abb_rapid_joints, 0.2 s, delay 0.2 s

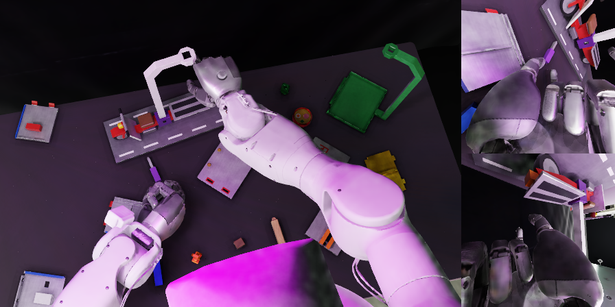R joints 68 -1 1 32 -100 -29 -19, 677 18 97, 56 33 -76, -83 26 -50, 31, tips -50 -74 200, -48 -114 200, -28 -77 98, -6 -78 91, 12 -85 82. L joints 26 -51 34 102 139 -4 8, 440 145 32, 85 15 -50, 22 -97 8, 26, tips -46 80 195, -46 113 195, -26 79 99, -6 81 93, 13 87 83. Camera 172 34 1059, 29 -6 -96, -21 -98 0
T_ROB_R: MoveAbsJ [68.4,-1.0,1.1,31.7,-100.3,-28.8,-18.8], vmax, fine, tool0;
T_ROB_R: g_MoveTo 31.3;
T_ROB_R: Set_thumb [-49.5,-74.0,200.4];
T_ROB_R: Set_index [-47.6,-113.8,199.6];
T_ROB_R: Set_middle [-28.0,-77.2,98.1];
T_ROB_R: Set_ring [-6.4,-77.7,91.5];
T_ROB_R: Set_little [12.3,-84.8,81.8];
T_ROB_L: MoveAbsJ [25.5,-51.0,33.9,101.8,139.0,-4.1,7.8], vmax, fine, tool0;
T_ROB_L: g_MoveTo 25.8;
T_ROB_L: Set_thumb [-46.1,79.5,195.4];
T_ROB_L: Set_index [-45.5,112.7,195.0];
T_ROB_L: Set_middle [-26.2,79.1,99.1];
T_ROB_L: Set_ring [-6.0,81.3,93.4];
T_ROB_L: Set_little [12.8,86.6,83.1];

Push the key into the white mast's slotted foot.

T_ROB_R: g_MoveTo 30.8;
T_ROB_R: Set_index [-47.7,-113.9,199.7];
T_ROB_L: MoveAbsJ [26.4,-45.9,36.8,93.5,136.9,-9.6,8.0], vmax, fine, tool0;
T_ROB_L: g_MoveTo 28.6;
T_ROB_L: Set_thumb [-45.7,80.3,195.1];
